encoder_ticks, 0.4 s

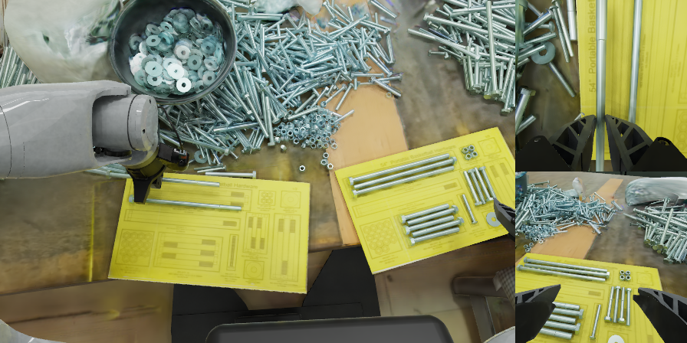R joints -130 -76 151 -121 10 28 71, 253 -415 155, 77 29 -57, 35 -94 -1, 79. L joints 156 46 -122 -108 -40 32 -36, 348 218 50, -1 0 -100, -99 13 1, 8. Camera 93 33 804, 33 -1 -94, -4 -100 0
564,1187,3767,668,2162,2369,2850,79,3824,2568,658,816,1596,2407,1635,8

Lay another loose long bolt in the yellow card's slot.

564,1187,3767,668,2162,2369,2850,79,3869,2614,591,793,1534,2479,1680,0
